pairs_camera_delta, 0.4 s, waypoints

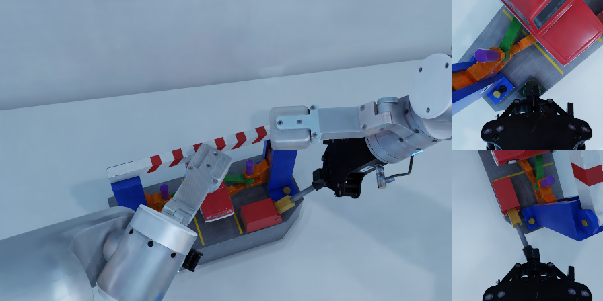R 132 35 674, -36 34 87, -2 -93 36, 0. L -76 130 686, -2 12 99, 88 47 -4, 0. Camera 731, 0 -55 -84

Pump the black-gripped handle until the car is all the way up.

R: position x=+3 y=+2 z=+6 rotation rx=-0.6 ry=-0.6 rz=-0.4 | L: position x=+0 y=+3 z=+3 rotation rx=-0.3 ry=+0.0 rz=-0.1
